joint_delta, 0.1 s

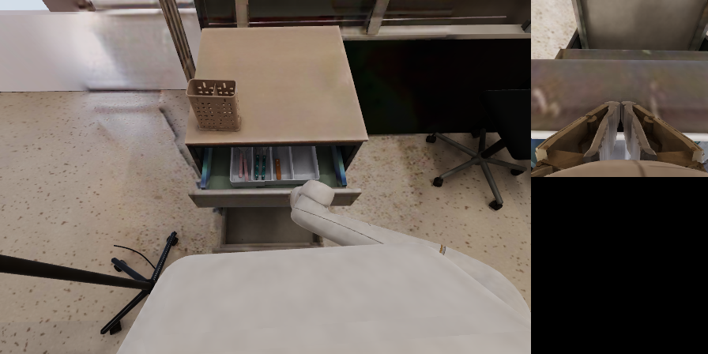R joints -39 32 80 102 -60 59 -115, 505 -118 623, 42 -2 -91, 4 100 0, 0. Camera 171 29 1454, 46 -3 -89, -6 -100 0

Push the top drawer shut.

R520513487478476498505500
